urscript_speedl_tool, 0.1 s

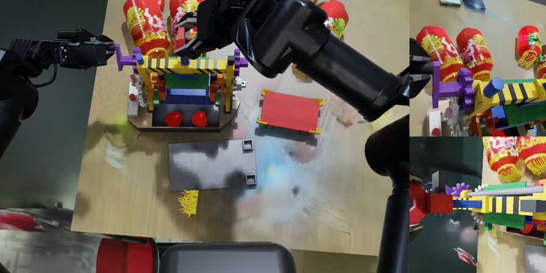R -47 780 397, -69 72 0, 0 0 -100, 50. L -237 907 443, 51 75 43, -1 50 -86, 17. Camera 1162, 0 97 24, 100 0 0

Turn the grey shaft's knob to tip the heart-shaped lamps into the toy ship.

speedl(in_tool([0.000, 0.000, 0.000, 0.00, 0.00, 0.00]), a=5) # right
rq_move(239) # right
speedl(in_tool([0.001, 0.000, 0.006, 0.00, 0.00, 0.00]), a=5) # left
rq_move(255) # left
